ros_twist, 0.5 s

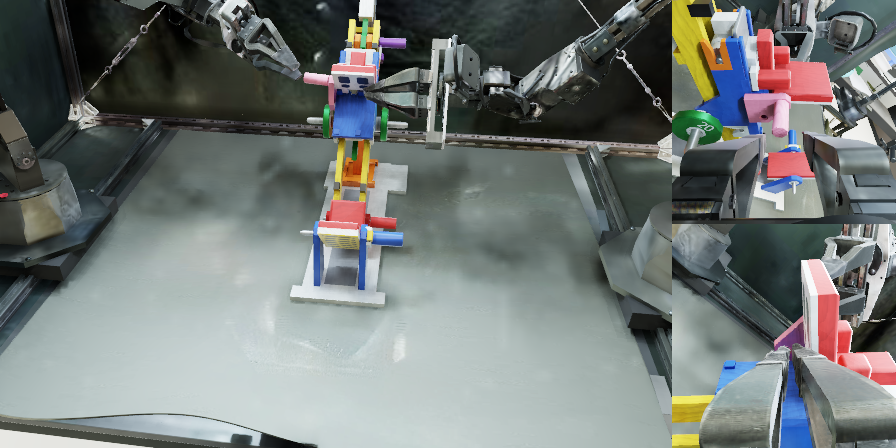R 121 -27 226, -1 100 0, 70 1 72, 0. L 153 91 245, -35 -86 -36, -71 0 70, 28. Camera -745 -87 587, 82 11 -56, 13 -99 0

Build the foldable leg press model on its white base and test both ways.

right_twist: {linear: {x: 0.000, y: -0.001, z: -0.004}, angular: {x: -0.01, y: -0.02, z: 0.00}}
right_gripper: {position: 0.000}
left_twist: {linear: {x: -0.002, y: 0.000, z: -0.001}, angular: {x: 0.00, y: 0.00, z: 0.00}}
left_gripper: {position: 0.027}
